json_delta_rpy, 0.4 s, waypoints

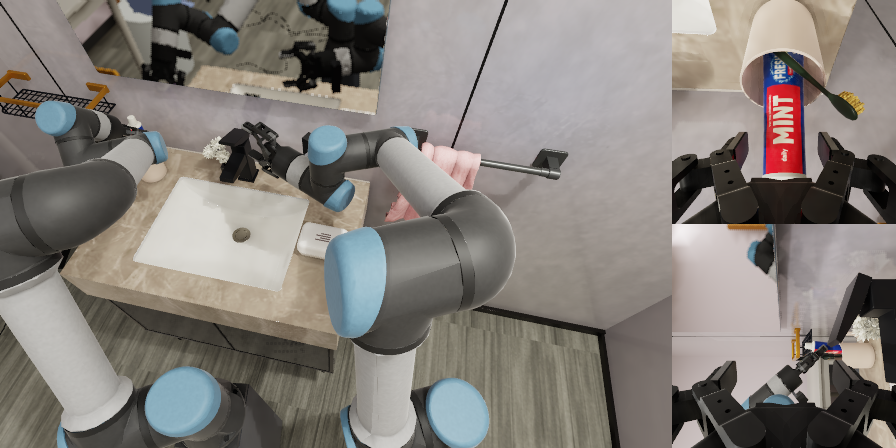R 578 209 278, 58 82 0, 0 0 -100, 85. L 706 587 159, 64 -7 -76, 12 99 1, 62. Camera -104 -26 945, 55 1 -83, 4 -100 1

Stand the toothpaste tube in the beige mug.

{"right": {"position": {"x": 0.0, "y": 0.0, "z": -0.2}}, "left": {"position": {"x": -37.3, "y": 3.4, "z": 44.4}, "rotation": {"roll": 0.1, "pitch": -0.1, "yaw": 0.0}}}
